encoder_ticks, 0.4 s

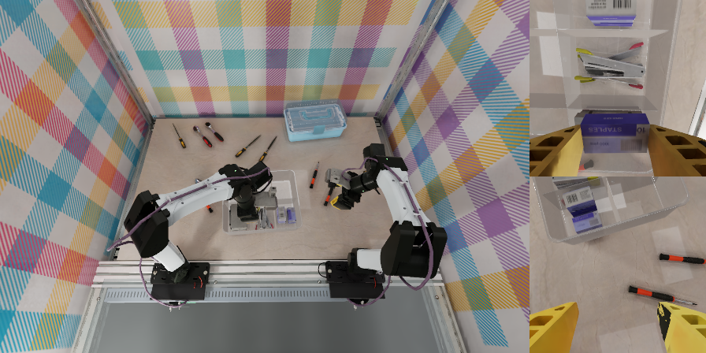R joints -4 76 61 -69 -32 -81, 235 -238 159, 12 52 -85, 98 -22 1, 65. L joints -51 92 73 -62 3 33, 191 55 122, 4 -14 -99, -100 -9 -2, 50. Camera -162 6 950, 51 0 -86, 0 -100 -1
2007,2912,2738,1261,1686,1131,65,1467,3100,2873,1340,2082,2427,50

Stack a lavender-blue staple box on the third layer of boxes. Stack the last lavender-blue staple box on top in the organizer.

1705,3090,2824,1127,1522,807,66,1370,3359,3173,1308,2066,2313,39
